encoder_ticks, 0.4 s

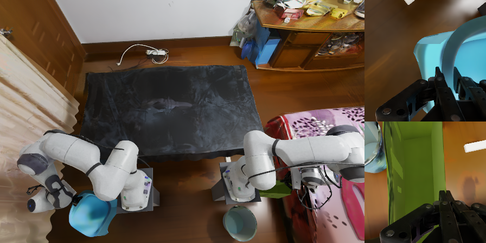R joints -95 57 0 -122 9 154 -4, -31 -676 507, 10 40 -91, 98 -21 1, 2. L joints 67 73 24 -103 -67 139 -1, -26 759 457, 19 -23 -95, -63 -77 6, 17. Camera -197 42 1842, 46 -3 -89, -7 -100 0
966,2691,2042,662,2156,3803,2004,2,2806,2880,2321,881,1285,3634,2039,17

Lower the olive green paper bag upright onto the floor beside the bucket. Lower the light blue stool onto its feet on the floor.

857,2784,2088,703,2215,3904,1981,0,2852,3001,2256,961,1229,3693,2009,0
